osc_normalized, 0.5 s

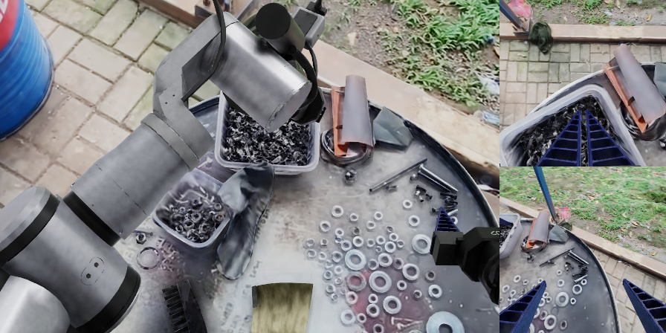R 443 -217 112, 81 13 -57, 16 -99 -1, 103. L 609 37 43, 51 -19 -84, -35 -94 0, 9. Camera 126 20 764, 45 8 -89, 17 -99 0

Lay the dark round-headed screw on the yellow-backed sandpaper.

[0.000, 0.000, 0.000, 0.000, 0.000, 0.000, -1.00, -0.039, 0.045, 0.002, 0.000, -0.002, -0.001, 0.80]
